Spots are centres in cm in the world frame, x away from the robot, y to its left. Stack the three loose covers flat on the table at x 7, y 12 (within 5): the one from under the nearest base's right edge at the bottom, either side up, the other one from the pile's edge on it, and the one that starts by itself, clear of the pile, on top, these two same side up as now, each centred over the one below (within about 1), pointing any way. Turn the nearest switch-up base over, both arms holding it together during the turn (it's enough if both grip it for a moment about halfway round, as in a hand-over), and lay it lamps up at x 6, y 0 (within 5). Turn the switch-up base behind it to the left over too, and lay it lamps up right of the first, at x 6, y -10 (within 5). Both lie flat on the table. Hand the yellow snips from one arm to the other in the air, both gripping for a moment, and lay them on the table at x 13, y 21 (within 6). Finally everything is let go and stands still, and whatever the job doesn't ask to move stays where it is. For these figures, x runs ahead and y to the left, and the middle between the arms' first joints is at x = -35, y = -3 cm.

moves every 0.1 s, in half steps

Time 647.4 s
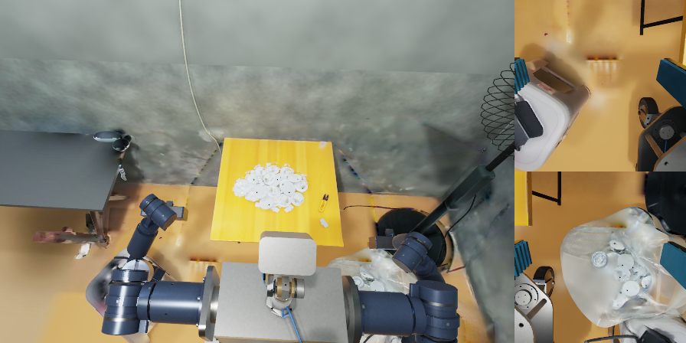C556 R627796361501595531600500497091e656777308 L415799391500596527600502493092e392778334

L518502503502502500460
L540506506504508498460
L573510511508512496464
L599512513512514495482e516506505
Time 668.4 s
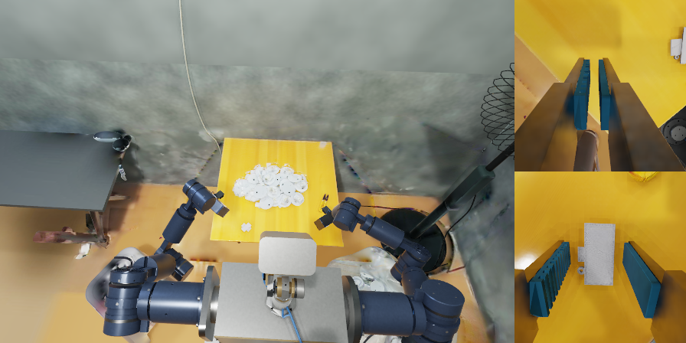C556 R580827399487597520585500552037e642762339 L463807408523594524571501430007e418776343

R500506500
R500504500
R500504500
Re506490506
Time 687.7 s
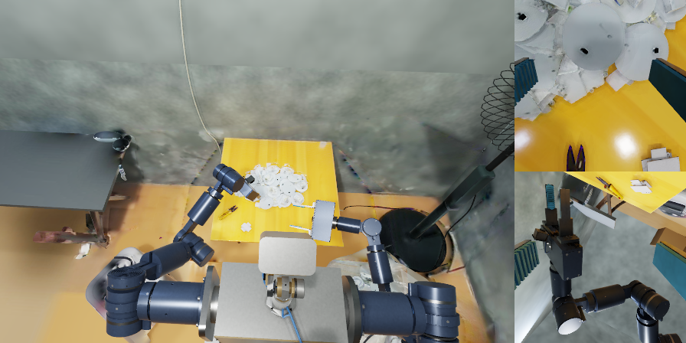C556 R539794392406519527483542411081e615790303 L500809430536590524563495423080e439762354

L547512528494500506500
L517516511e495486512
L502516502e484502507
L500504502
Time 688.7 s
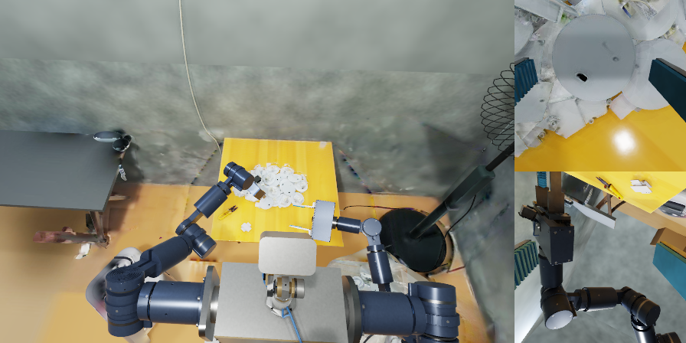C556 R539794392406519527483542411081e615790303 L505817434534591523564495423080e442753358

L510522508
L510520506
L508520506
L506510504e492494508
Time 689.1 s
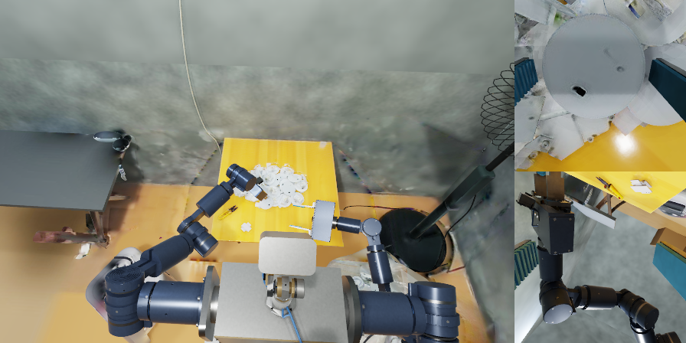C556 R539794392406519527483542411081e615790303 L508821435534591522564495423080e444751359

Le488498507
hold
hold
hold
L500500500500500500494
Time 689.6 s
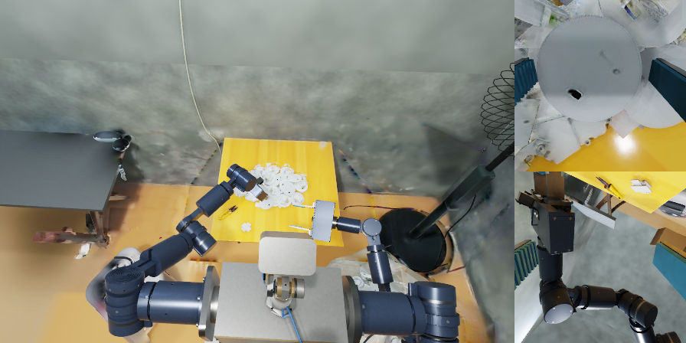C556 R539794392406519527483542411081e615790303 L508821435534591522563495423078e443751360

L500500500500500500494
L500500500500500500488
L498500500500500500488
L500500500500500500488
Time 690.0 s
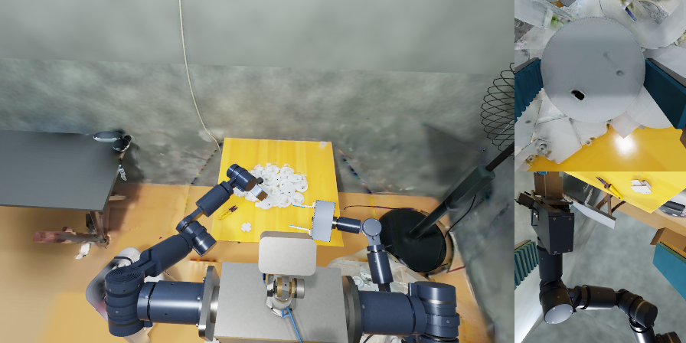C556 R539794392406519527483542411081e615790303 L508821435534591523563495423066e443751360

L500500500500500500488
L500500500500500500488
L500500500500500500494
L500500500500500500494
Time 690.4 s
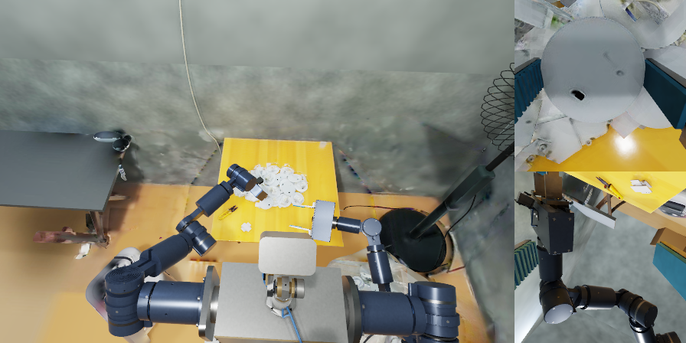C556 R539794392406519527483542411081e615790303 L508821435534591523563495423066e443751360

L496490498500500500494
L494478498500500500504
L493464488
L497454478
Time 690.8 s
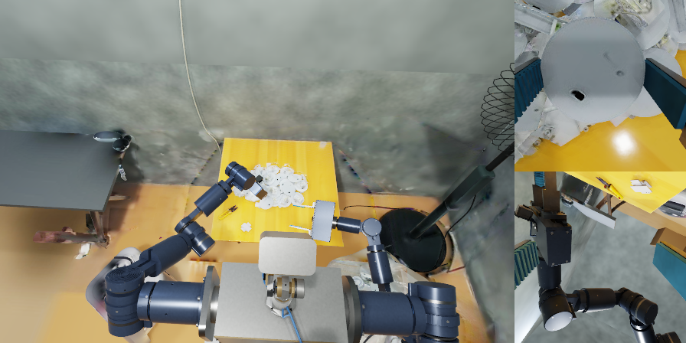C556 R539794392406519527483542411081e615790303 L508814434535591522563495423066e440753359

L510458455491498476500
L523456441480498453500e451558476
L527472435473498443500e450560468
L531478436471496437500
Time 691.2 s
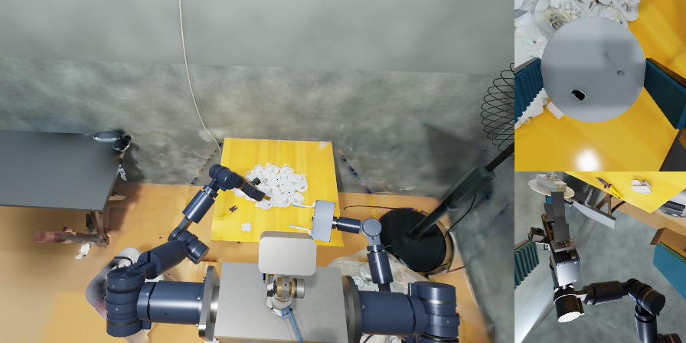C556 R539794392406519527483542411081e615790303 L513806422564576511557463427066e433764353

L533482436471496435500
L533482436471496435500
L533480436471496435500
L533478436471496433500
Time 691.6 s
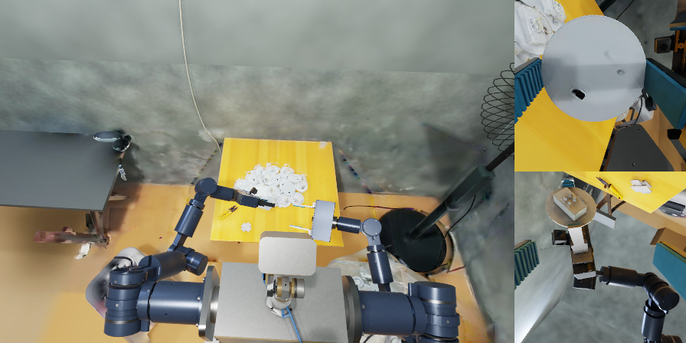C556 R539794392406519527483542411081e615790303 L520801408592538500531426440066e431775342

L531480440471496437500
L529480445471498441500
R480506507 L524484457478498453500
R459510512 L516490467484498467500
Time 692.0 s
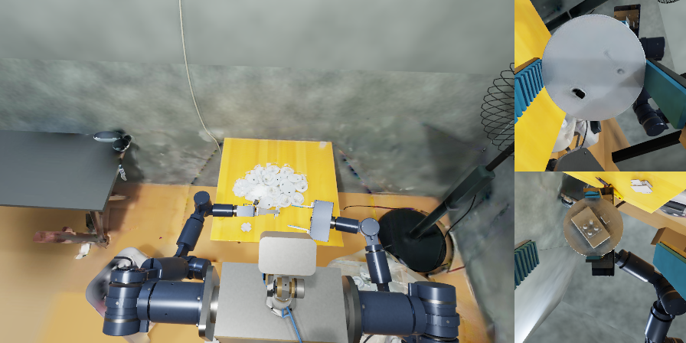C556 R536795393406519527482542411081e614790303 L525797398600500499499411455066e433779334

R472504507 L509492484491498482500
R494498502
hold
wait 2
R480506505
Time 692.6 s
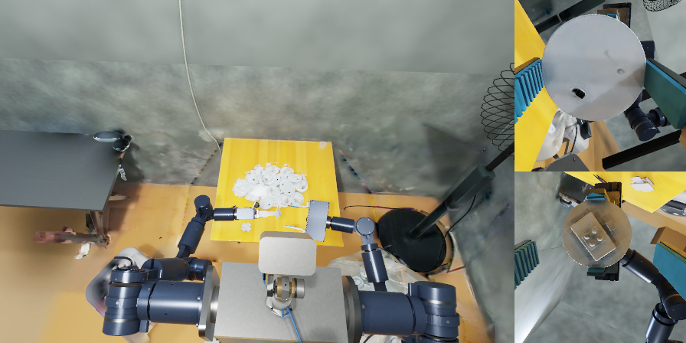C556 R533795394406519527483541411081e611789304 L526797396600495499495410457066e434780333

R463510512
R459510512
R463508512
R468506510
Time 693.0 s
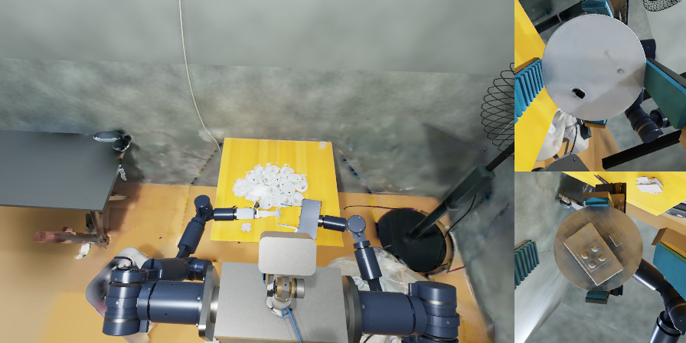C556 R526798396406519527482541411081e607788306 L526797396600495499495410457066e434780333

R472504507
R484502503
hold
hold
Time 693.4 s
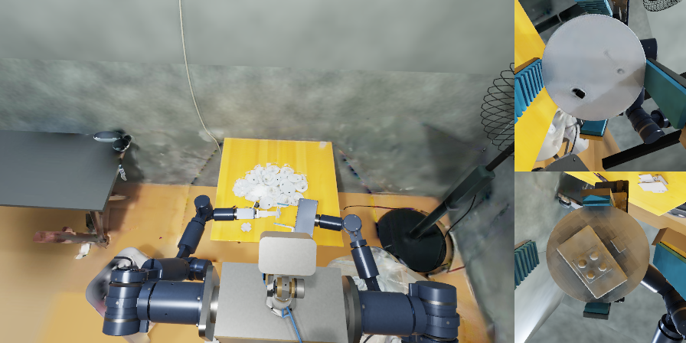C556 R523798397406518527482541411081e606788307 L526797396600495499495410457066e434780333

hold
R500500500500500502494
R500500500500500500494
R500500500500500500488
R502500500500500500488
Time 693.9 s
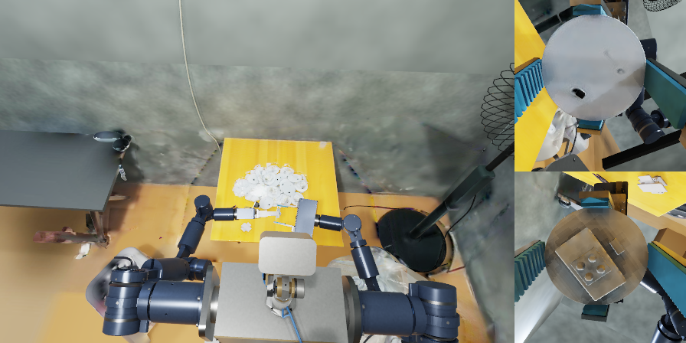C556 R523798397406519527483542411069e606788307 L526797396600495499495410457066e434780333

R500500500500500500488
R500500500500500500488
R500500500500500500488
R500500500500500500494
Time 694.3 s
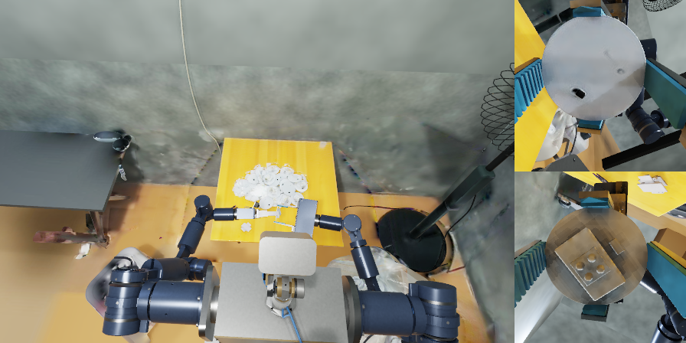C556 R523798397406519527483542411068e606788307 L526797396600495499495410457066e434780333

R500500500500500500494
R500500500500500500494
R500500500500500500504
hold
hold
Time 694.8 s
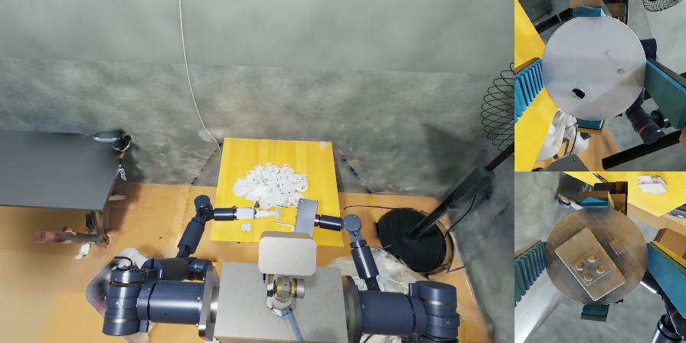C556 R523798397406519527483542411068e606788307 L526797396600495499495410457066e434780333

L500500500500500500514
L500500500500500500514
L498500500500500500505
L500500500
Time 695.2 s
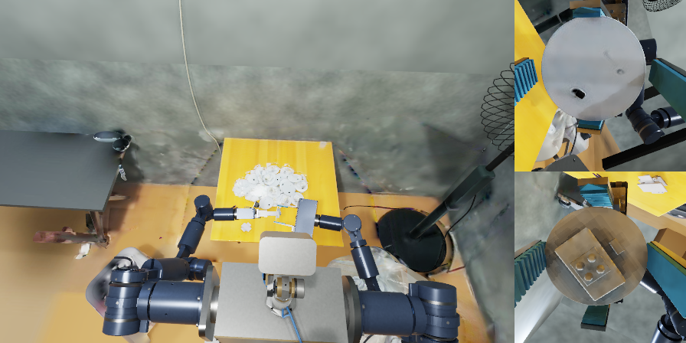C556 R523798397406519527483542411068e606788307 L526797396600495499495410457080e434780333

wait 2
L474502501
L450504500
R504504500508492492500 L441510513499494522500
R508508498513486481500 L441516525496486544500
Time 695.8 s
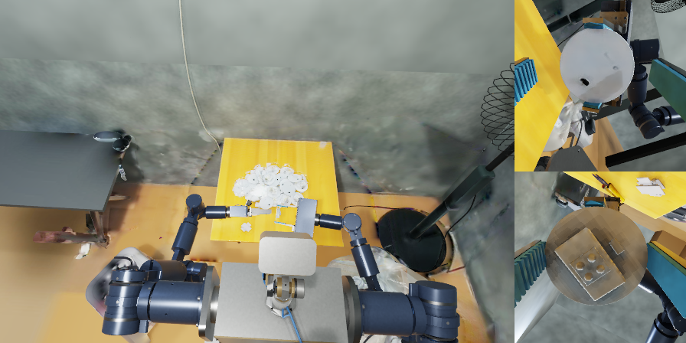C556 R523799396405522524488545412068e607787310 L516797399600506503506409459080e430782330

R516516495522476467500 L465518524498484546500
R520522493532468454500 L487516523498484544500
R526524495537462446500 L497514524498484544500
R528524495539460444500 L499512524498486542500
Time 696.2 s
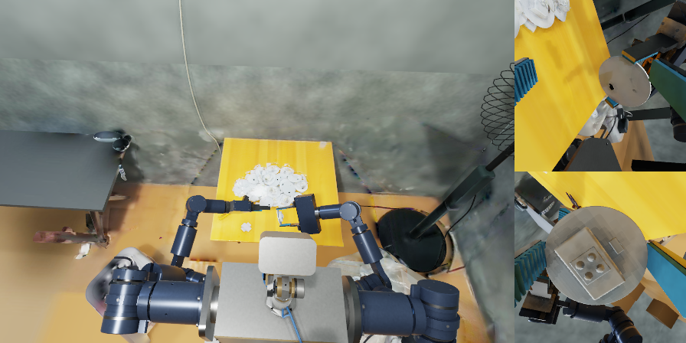C556 R527804394414549509528562427068e612782322 L513801404591539514541416465080e431784327

R528524495539460444500 L499512524498486542500
R526524495539460444500 L501510526498486544500
R528524495539460444500 L501508526498486542500
R528524495541460442500 L501506526498486542500
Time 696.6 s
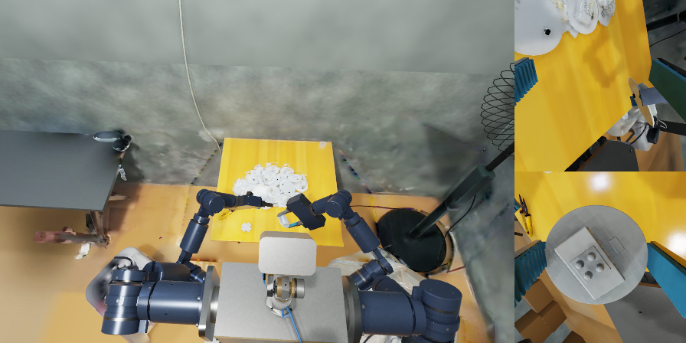C556 R533810392440579506572558462068e613774333 L513804409572566521569433474080e437780332

R528524497541460442500 L501508526498486544500
R526524497539460444500 L501508526498486544500e519458555
R526526495537460444500 L499510526498486542500e515452559
R526526495539458444500 L497508526498486544500
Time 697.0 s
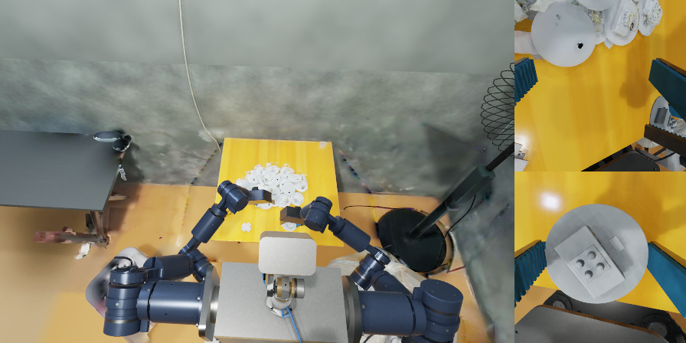C556 R539816391474595519597526502068e609769337 L513807414544586525590459485080e443771343

R522534497534466452500 L497508524498486542500
R520538497528472459500 L501506526498486542500e541420554
R510544498515484479500 L503516522498490532500e526428549
R502552498506494494500 L501522520499494524500
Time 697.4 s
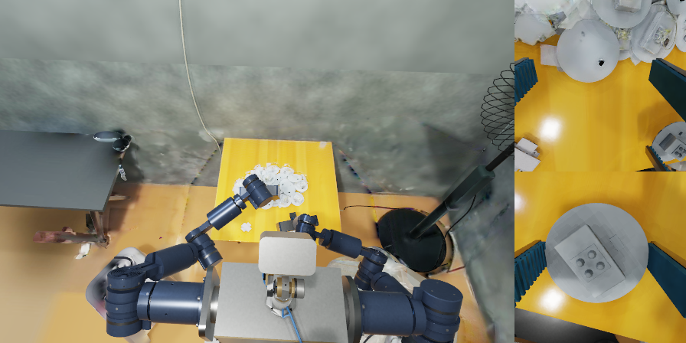C556 R541823391491594533598501521068e607769337 L513811419516595526599485494080e451757352

R504536500 L501526512501496512500
R502514500 L504526508
R500504500 L502518502e488494511
Le489492513
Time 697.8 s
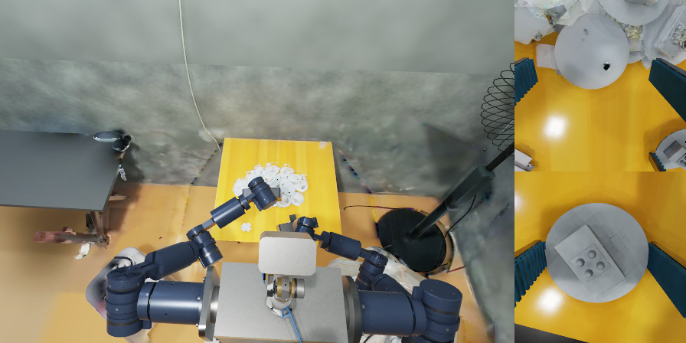C556 R541827391492594533598501521068e608770336 L514815420513596526599488495080e452755354

hold
hold
hold
R498500500500500500514 L500518508
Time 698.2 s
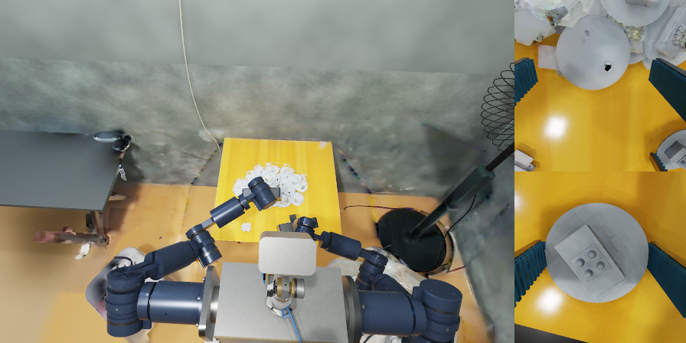C556 R541827391492594533598501521072e608770336 L514816420513596526599488495080e451754354

R500500500500500500514 L503536516
R500482498500500500505 L503534512
R500464494 L504524508e495484512
R504446492501500512500 L504522506e495482514
